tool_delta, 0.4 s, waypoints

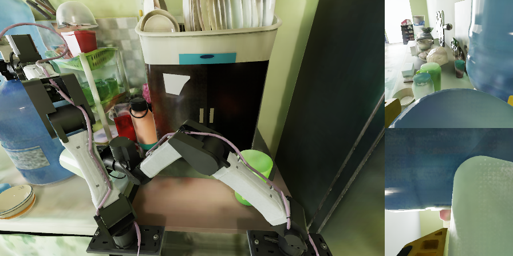R -385 404 503, -91 1 41, 1 100 -2, 9. L -669 114 631, -95 2 31, 31 1 95, 94. Camera 559, -2 52 86, 100 3 0

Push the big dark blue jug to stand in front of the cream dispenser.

R529502521504507499491 L477499525501497501500
